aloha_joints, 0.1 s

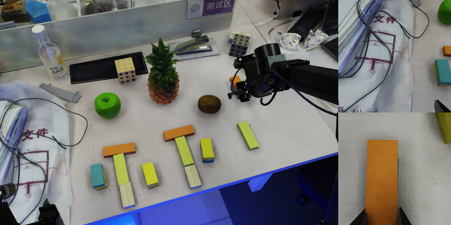R joints -5 113 78 -23 -4 -6, 484 -328 28, 49 2 -87, 5 -100 0, 28. L joints -11 29 32 -36 -10 -6, 234 285 164, 82 1 -57, 1 -100 0, 87. Camera 3 52 720, 56 -15 -82, -27 -96 0
[-0.184, 0.502, 0.556, -0.622, -0.170, -0.099, 0.99, -0.087, 1.980, 1.360, -0.393, -0.072, -0.105, 0.32]

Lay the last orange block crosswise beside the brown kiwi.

[-0.184, 0.502, 0.556, -0.622, -0.170, -0.099, 1.00, -0.087, 1.966, 1.373, -0.420, -0.073, -0.106, 0.17]
